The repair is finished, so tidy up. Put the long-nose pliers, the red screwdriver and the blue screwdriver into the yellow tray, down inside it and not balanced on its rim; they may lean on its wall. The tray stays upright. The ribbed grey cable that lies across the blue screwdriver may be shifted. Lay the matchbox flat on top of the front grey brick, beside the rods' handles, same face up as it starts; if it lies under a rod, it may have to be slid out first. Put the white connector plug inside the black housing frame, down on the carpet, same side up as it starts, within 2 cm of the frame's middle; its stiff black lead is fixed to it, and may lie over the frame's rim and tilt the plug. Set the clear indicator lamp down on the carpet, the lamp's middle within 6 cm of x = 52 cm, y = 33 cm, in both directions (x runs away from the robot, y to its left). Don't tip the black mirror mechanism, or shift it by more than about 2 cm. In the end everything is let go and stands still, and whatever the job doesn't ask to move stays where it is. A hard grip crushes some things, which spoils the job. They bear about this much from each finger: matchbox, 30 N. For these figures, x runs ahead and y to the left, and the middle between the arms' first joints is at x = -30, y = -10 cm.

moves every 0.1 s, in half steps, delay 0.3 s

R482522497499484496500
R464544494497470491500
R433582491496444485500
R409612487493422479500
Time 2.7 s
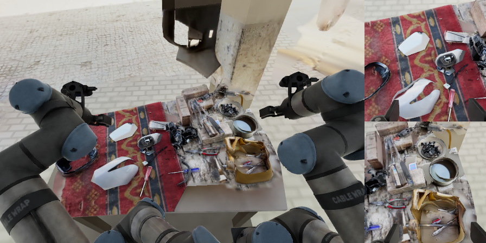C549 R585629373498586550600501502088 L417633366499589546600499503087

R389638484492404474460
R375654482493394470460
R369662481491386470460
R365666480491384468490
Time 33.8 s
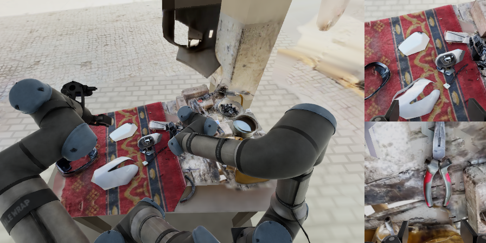C549 R534723401547588502501496600067 L417633366499589546600499503087

R475522504499498492500
R488512502
R494506499
R496504499
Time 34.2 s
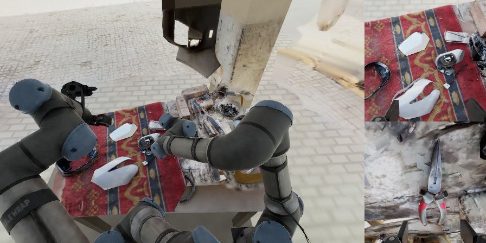C549 R523731404558582503498497600067 L417633366499589546600499503087

hold
hold
hold
hold
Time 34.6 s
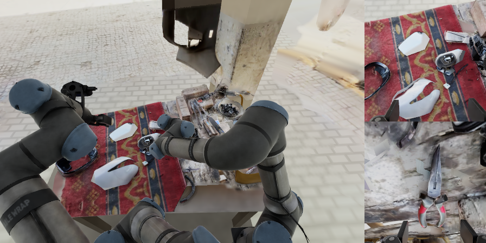C549 R522732404559581503498497600067 L417633366499589546600499503087

hold
R516520501
R530540503
R546560503
R556574505
R554568505
R546560503
R540548502
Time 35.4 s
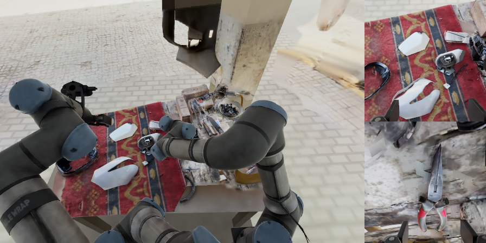C549 R524736404559581504498497600067 L417633366499589546600499503087

R534542502
R524530500
R518520501
R510510500500498498460
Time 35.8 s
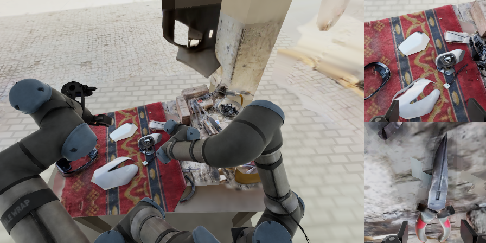C549 R530743404559581504498497600067 L417633366499589546600499503087

R506504499500498498460
R502500500500500498460
hold
R498498500500500500460
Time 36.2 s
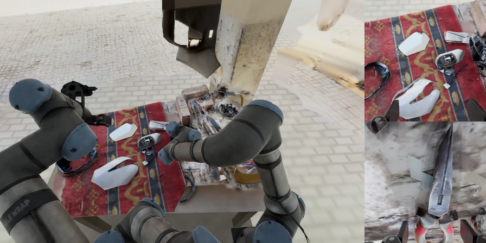C549 R532746405559581504498497600067 L417633366499589546600499503087

R498498498500500500460
R500482500500500500460
R500464500500500500460
R500442500
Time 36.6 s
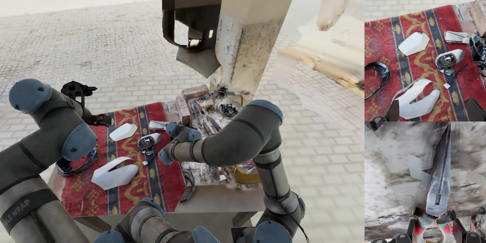C549 R532746405559581504498497600050 L417633366499589546600499503087

R500426500
R500438500
R500454500
R500472502
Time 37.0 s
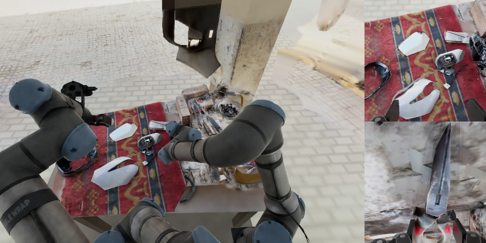C549 R532743404559580504498497600050 L417633366499589546600499503087

R500484502
R498490502
R500494502
hold
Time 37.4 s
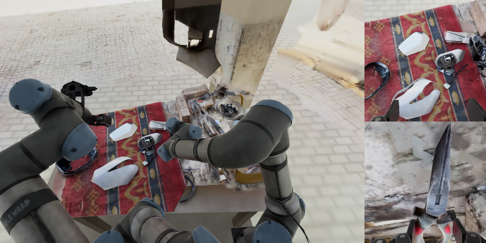C549 R532737404559580504498497600050 L417633366499589546600499503087

hold
hold
hold
hold
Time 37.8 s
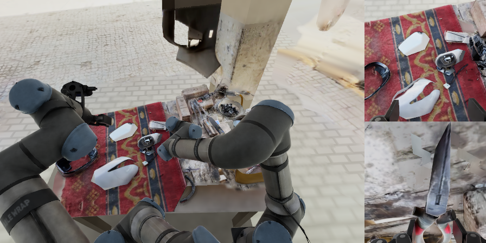C549 R532736405559581504498497600050 L417633366499589546600499503087

R500474500500504502490
R500444500502508502490
R503396496505516505490
R505356497507524507490
R531356483509528509490
R558366469511530510490
R604404448510532512490
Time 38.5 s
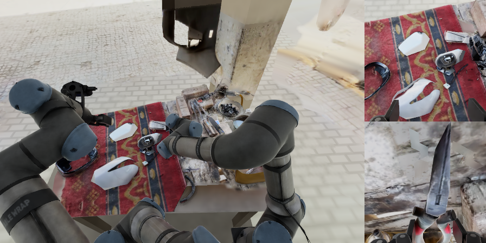C549 R532730405558581503501496600050 L417633366499589546600499503087

R641440430510534512490
R672468416510534512490
R687486409510534512490
R696494404510534512490
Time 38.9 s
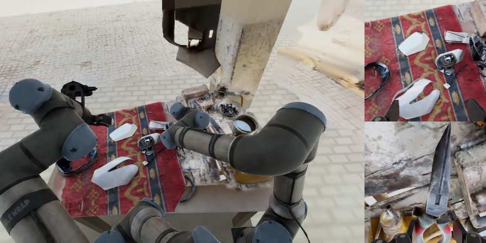C549 R539714402555583499513492599050 L417633366499589546600499503087

R698500403511534510490
R696512404511534510490
R694524404511534510490
R662550423509530509490
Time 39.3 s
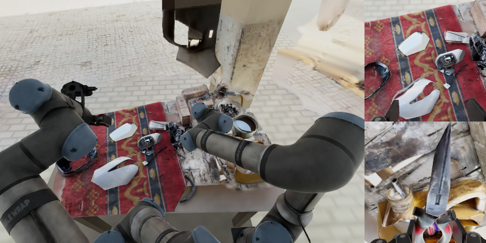C549 R560711392551586496527489596050 L417633366499589546600499503087

R631574440507524507490
R593596462503516505490
R564610480502510502490
R551610486
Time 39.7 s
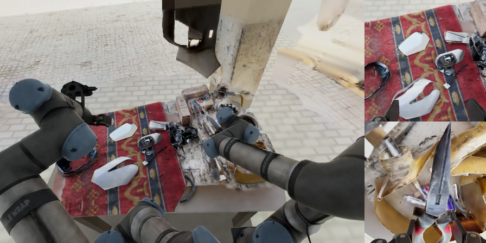C549 R583714381546588493541486590050 L417633366499589546600499503087

R544606489
R534588491
R525572494
R515550496
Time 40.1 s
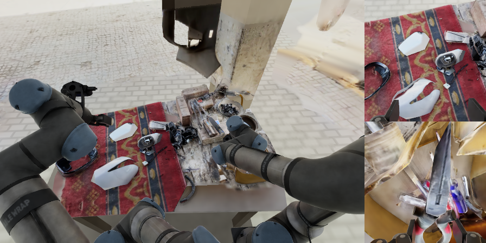C549 R592726378544589492546486588050 L417633366499589546600499503087

R509532497
R504518499500500500518
R502508498500500500518
R500504498500500500518
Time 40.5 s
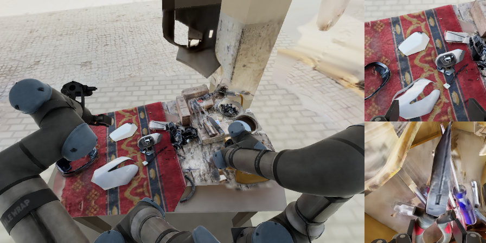C549 R595735378544589491546486588050 L417633366499589546600499503087

R500502498500500500518
R500500498500500500518
R500500498500500500505
hold
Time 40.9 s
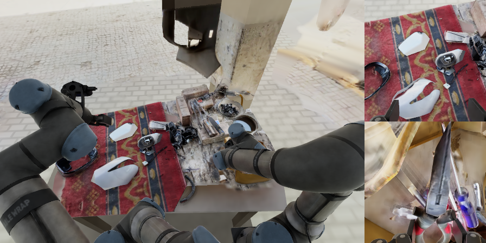C549 R596736378544589492546486588057 L417633366499589546600499503087

hold
hold
hold
R485472504
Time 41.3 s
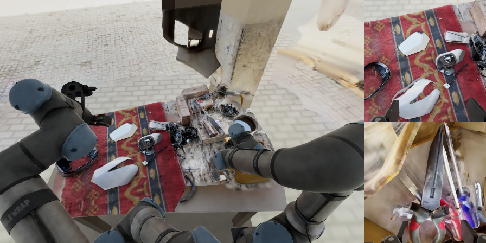C549 R596736377544589491546486588068 L417633366499589546600499503087

R473446506
R452408521499496504500
R438380532499494506500
R431378576496480522460
R427382612496468536460
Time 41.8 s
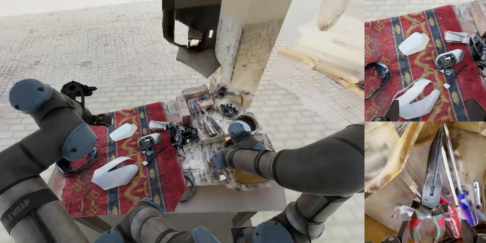C549 R595734377544589491546486588068 L417633366499589546600499503087

R425412652494456548460
R426438679493450556490
R426462697494446560460
R426480707494444562460
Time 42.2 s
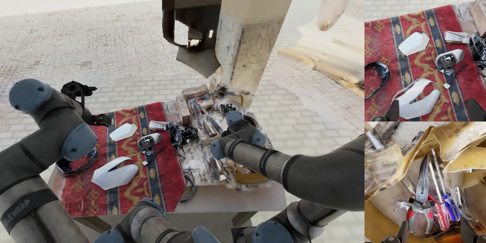C549 R587720385538592493541490591064 L417633366499589546600499503087

R425490713494444562471
R427496715494442562472
R427502715494442562476
R427508713494442564486
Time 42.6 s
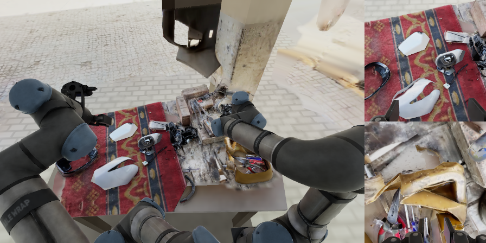C549 R577714407516599496522501598026 L417633366499589546600499503087

R428528709493440566500
R430546705493440568500
R435574688493442566500
R442596673494444564500
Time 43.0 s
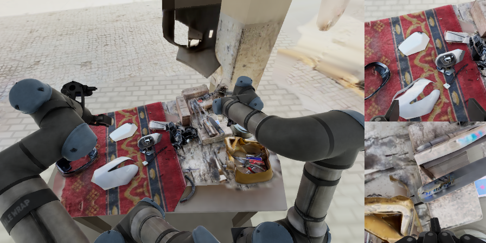C549 R568714433491599493496506600000 L417633366499589546600499503087

R454598636495452554500
R465594604497462544500
R477568567497474530500
R488546539499484518500
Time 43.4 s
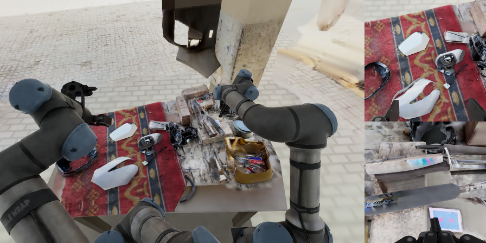C549 R560721456467593485471505595000 L417633366499589546600499503087

R494526521498492510500
R498516510499496506500
R499508504
R500506502
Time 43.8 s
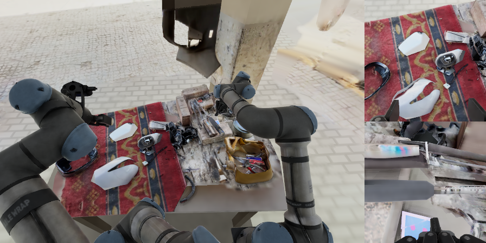C549 R556730466456587479458501591000 L417633366499589546600499503087

R500504502
hold
hold
hold
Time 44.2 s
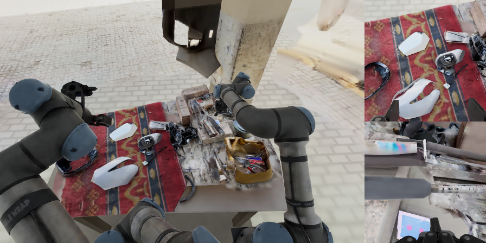C549 R556731467455586478457500590000 L417633366499589546600499503087

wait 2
R489522492
R478544486
R469564481
R459578477
R463572480
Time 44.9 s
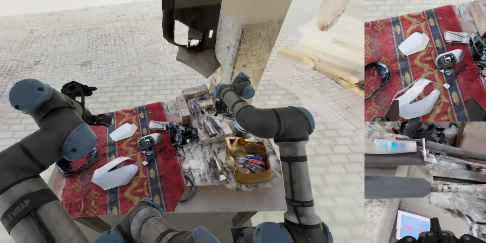C549 R556732467455586478457500590000 L417633366499589546600499503087

R466562482
R472550485
R476542488
R481530491
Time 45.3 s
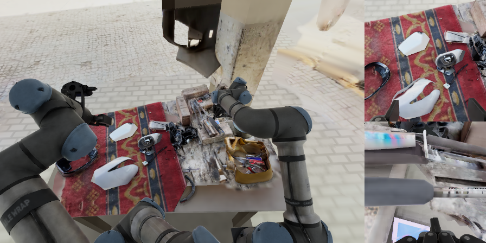C549 R552740465455586478457500590000 L417633366499589546600499503087

R487522494
R500514500
R509508506
R518504511
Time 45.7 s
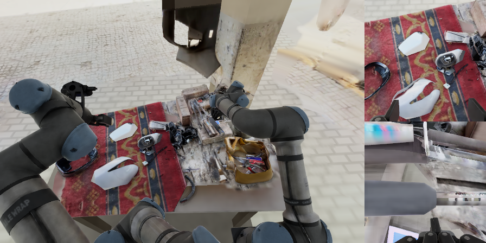C549 R549745463455586478457500590000 L417633366499589546600499503087

R528502517
R531502519
R533502522
R526500516
